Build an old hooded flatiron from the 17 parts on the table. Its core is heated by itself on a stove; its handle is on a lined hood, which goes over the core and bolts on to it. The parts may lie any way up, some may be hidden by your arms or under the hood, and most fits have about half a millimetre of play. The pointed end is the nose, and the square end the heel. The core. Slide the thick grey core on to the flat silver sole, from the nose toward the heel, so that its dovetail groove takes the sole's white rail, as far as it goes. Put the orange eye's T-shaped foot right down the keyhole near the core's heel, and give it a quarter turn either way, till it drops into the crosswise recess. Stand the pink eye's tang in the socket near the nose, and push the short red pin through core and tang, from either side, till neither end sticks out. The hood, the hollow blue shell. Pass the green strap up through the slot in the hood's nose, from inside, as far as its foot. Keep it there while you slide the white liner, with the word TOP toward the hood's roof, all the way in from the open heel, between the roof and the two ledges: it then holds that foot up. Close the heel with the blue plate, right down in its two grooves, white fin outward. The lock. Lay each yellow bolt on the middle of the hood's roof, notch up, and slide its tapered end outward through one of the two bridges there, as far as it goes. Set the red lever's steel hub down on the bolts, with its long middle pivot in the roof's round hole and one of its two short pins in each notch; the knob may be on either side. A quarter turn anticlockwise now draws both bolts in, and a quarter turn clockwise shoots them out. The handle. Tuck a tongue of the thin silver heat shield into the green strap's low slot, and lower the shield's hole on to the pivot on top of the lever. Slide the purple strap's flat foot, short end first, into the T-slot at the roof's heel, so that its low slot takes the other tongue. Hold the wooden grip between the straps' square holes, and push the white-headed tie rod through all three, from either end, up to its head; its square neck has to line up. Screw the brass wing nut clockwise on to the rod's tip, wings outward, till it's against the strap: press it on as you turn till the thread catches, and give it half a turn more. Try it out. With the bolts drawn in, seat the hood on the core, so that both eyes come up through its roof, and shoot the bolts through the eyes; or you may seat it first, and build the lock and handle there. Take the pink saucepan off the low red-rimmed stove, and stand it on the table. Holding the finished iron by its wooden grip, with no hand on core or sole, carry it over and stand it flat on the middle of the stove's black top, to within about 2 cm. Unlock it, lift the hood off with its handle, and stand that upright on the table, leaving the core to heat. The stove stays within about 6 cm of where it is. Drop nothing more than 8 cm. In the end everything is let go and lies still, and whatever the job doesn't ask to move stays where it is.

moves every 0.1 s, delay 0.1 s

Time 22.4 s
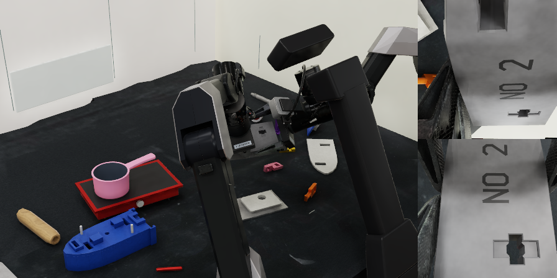C529 R524674561410543506477442578087 L520678559516580558475446580072

R501505500 L499497500
R501504500 L499498500
R501503500 L499498500
R501502501 L499498500
L499498500
L500498500
L500498500
L499498500
L499498500
L499498500
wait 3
R509496499
R517493498
